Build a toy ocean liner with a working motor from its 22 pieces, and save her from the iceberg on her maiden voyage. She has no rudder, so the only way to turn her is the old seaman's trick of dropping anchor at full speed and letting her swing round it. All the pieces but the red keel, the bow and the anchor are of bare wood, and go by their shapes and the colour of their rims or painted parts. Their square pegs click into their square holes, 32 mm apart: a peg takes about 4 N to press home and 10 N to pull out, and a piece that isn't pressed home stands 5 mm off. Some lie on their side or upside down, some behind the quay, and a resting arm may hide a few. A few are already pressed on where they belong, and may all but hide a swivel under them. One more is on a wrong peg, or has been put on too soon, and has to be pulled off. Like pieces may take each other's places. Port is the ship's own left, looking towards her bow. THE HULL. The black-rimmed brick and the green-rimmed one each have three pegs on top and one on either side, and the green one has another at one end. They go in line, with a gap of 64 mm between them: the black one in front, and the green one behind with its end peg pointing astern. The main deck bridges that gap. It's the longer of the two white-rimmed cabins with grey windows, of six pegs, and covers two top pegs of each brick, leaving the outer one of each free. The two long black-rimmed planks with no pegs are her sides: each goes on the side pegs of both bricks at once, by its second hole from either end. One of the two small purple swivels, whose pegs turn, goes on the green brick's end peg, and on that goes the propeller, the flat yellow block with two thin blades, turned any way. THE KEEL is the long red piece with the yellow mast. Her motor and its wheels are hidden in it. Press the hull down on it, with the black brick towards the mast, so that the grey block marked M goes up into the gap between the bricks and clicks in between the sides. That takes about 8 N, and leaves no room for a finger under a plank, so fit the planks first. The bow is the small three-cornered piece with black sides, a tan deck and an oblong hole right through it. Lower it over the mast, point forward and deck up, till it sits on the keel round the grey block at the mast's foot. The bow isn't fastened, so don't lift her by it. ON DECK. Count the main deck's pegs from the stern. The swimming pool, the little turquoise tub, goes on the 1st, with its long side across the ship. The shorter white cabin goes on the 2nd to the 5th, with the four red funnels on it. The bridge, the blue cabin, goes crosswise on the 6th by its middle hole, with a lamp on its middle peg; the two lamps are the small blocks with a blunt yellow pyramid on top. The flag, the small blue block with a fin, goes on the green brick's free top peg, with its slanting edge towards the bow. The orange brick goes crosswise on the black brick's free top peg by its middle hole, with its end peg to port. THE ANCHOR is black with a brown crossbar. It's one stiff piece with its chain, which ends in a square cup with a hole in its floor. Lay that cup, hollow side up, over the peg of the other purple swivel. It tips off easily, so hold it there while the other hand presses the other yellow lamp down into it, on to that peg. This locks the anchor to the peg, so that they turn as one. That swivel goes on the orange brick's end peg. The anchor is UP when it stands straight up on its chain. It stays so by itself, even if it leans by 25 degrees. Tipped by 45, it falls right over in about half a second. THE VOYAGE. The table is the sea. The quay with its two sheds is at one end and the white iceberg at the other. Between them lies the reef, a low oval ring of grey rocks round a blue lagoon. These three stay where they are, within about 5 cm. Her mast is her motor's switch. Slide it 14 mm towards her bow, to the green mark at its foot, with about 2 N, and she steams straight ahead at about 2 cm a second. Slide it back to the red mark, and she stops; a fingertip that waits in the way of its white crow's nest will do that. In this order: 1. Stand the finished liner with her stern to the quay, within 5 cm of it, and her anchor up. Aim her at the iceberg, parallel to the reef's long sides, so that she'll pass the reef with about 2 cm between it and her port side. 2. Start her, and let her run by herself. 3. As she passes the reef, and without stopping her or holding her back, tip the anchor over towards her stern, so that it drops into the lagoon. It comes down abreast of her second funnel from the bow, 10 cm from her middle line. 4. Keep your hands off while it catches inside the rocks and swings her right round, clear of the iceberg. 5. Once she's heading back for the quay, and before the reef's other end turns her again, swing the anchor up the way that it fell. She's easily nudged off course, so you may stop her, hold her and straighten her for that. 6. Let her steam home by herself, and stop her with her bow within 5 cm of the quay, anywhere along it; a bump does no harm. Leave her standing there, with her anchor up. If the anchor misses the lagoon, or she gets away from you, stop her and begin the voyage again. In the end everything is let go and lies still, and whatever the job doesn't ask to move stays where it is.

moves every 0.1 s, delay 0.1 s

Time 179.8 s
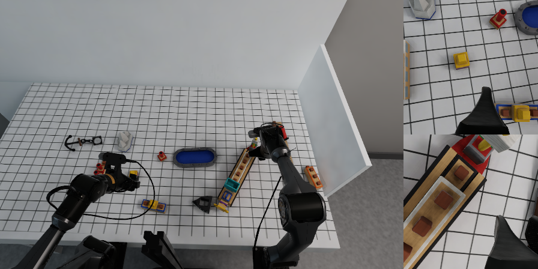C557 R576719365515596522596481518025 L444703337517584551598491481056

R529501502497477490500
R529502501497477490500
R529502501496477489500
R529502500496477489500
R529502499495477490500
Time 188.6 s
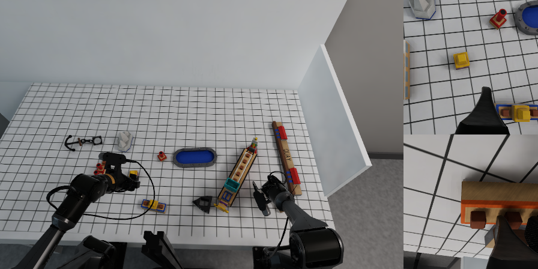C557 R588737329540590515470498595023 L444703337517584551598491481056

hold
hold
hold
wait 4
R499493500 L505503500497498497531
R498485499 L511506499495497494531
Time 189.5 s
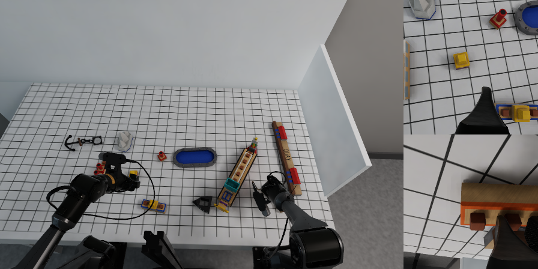C557 R587737329540590515469498595023 L444703337517585550598491481069

R496482500 L519510498491494490517
R497481499 L526513497488492486500
R498487499 L530514496485490484500
R499491499 L532514496485489483500
R499494500 L532513496484489484500
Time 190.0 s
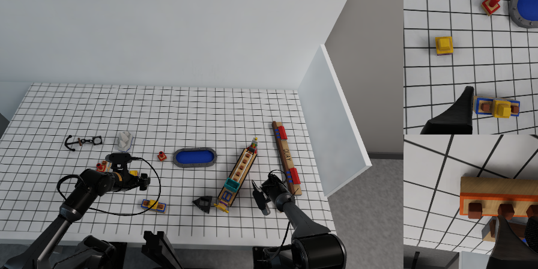C557 R586733329540590515469498595023 L453710335525590537597475495086

R500494500 L531512495484488484500
R500494501 L530511495484488485500
R500494501 L530510495484487485500
R500494501 L530509495483487486500
R500495500 L530509495483487487500
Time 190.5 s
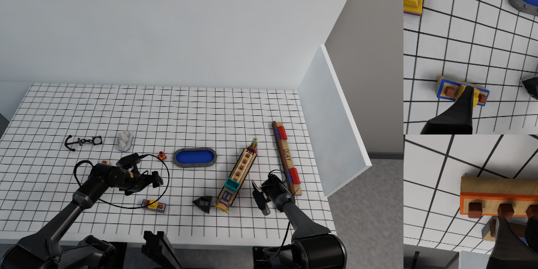C557 R586733329540590515468498595023 L463715333535591522591461516086

R500495500 L529508495483487487500
R500496500 L528508495483486488500
R500496500 L528507496482486488500
R500496501 L528507496482486489500
R500497501 L527507496482486490500
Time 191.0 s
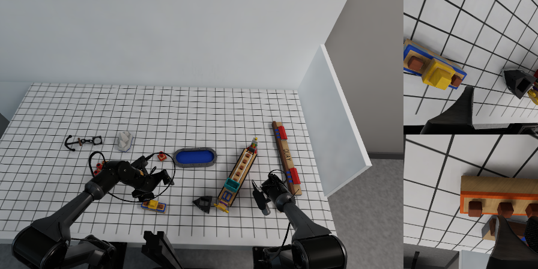C557 R586733329540590515468498595023 L474720330546588506578456545086

R499497501 L527507496482486490500
R499497500 L526507496482486491500
R500497500 L526506496481485491500
R500497500 L525506497481485492500
R500497500 L525506497481485492500
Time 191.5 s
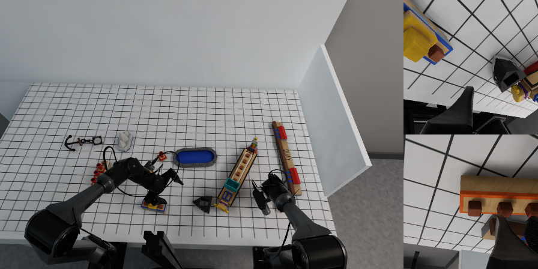C557 R586733329540590515468498595023 L484724328555584494562464569086

R500497500 L524506497481485493500
R500497500 L524506497481485493500
R500497500 L524507498481485493500
R500498500 L524507498481485494500
L523508499481485495500
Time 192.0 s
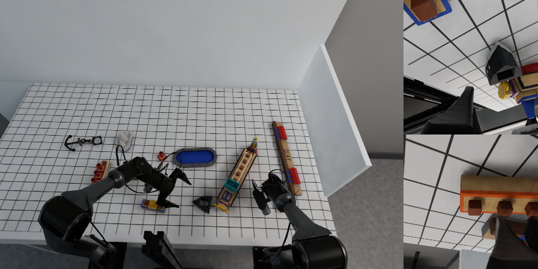C557 R586732329540590515469498595023 L493728327562577485544481588086

L521507499483486496500
L516505499487490496500
L513504499489492497500
L511503499491493497500
L511503498492494498500
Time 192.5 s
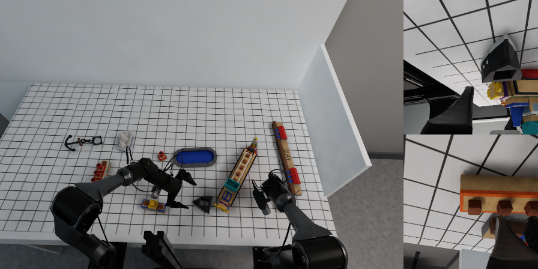C557 R586732329540590515469498595023 L498731327566573482531495595086

L509502498494495498500
L509502498494496498500
L509503498495496498500
L508504498495496499500
L506502498497497499500
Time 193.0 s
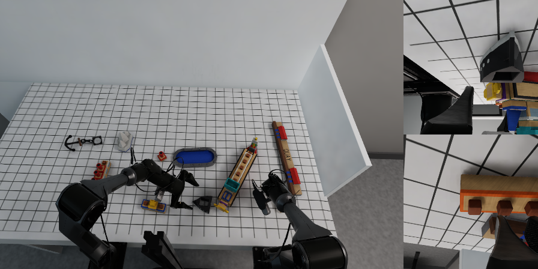C557 R586732329540590515469498595023 L501733327568571481525501597086

L504500498497498499500
L502499498
L502499498
L502498498
L502498498
L502498498
L502498498
L502498498
L502498498
L502498498
L501498497
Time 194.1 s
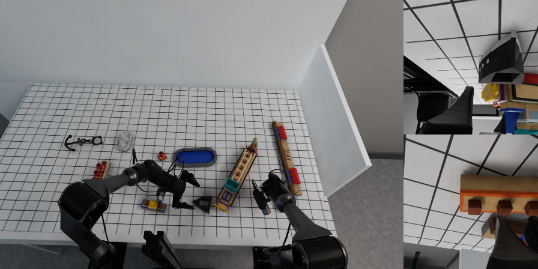C557 R586732329540590515469498595023 L502734327568571482524503597086

L501499497
L500499497
L500499497
L500500497
L506505495
L512510493499502499500
L516515493
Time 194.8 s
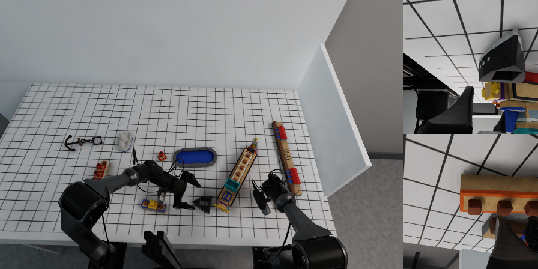C557 R586732329540590515469498595023 L504735326569570480524504597086

L517517494
L517516496
L515514497
L512511499500500499500
L510509500
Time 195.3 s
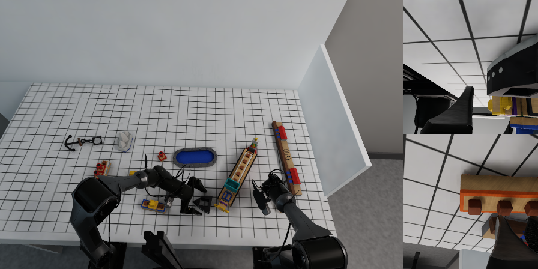C557 R586732329540590515469498595023 L510741323569569479524506597086

L509507500
L508506500
L507505500
L506505500
L506505500
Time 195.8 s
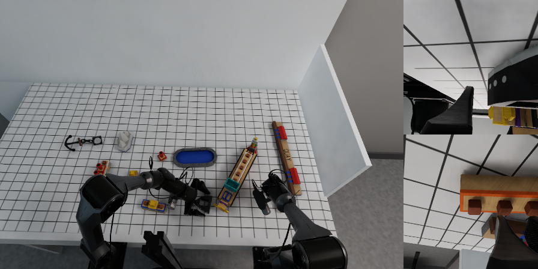C557 R586732329540590515469498595023 L513744322569569478524506597086

L506505500
L504503500
L502501501
L501499501502500500464
L501499501502500500464
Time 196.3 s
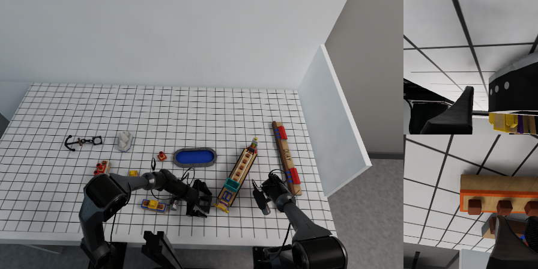C557 R586732329540590515469498595023 L514745322569569479524506597073

L501499501501501500478
L500499501501501500490
L500499501501501500490
L499500500501501500490
hold
